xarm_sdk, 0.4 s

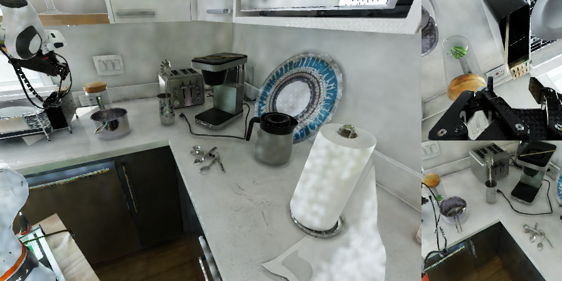R 386 582 300, 22 59 -78, -65 68 34, 57. Camera 147 -557 527, 63 57 -53, 66 -75 -1
arm.set_servo_cartesian([385.8, 582.1, 300.5, 156.6, 32.3, -149.3])
arm.set_gripper_position(560)

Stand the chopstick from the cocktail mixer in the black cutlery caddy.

arm.set_servo_cartesian([380.0, 549.7, 308.0, 157.5, 31.6, -148.3])
arm.set_gripper_position(850)
